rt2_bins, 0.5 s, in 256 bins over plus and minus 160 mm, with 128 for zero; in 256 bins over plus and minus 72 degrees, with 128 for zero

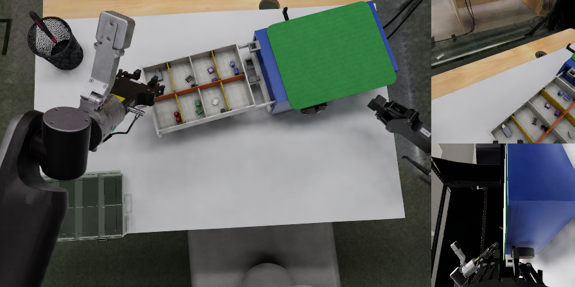R 388 -188 100, 68 73 -1, 0 -1 -100, 19. L 453 266 140, 61 -29 -74, -42 -91 1, 28. Camera 204 146 816, 17 -1 -98, -6 -100 0

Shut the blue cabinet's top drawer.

0 128 128 128 128 128 128 181 111 149 118 122 125 68 151
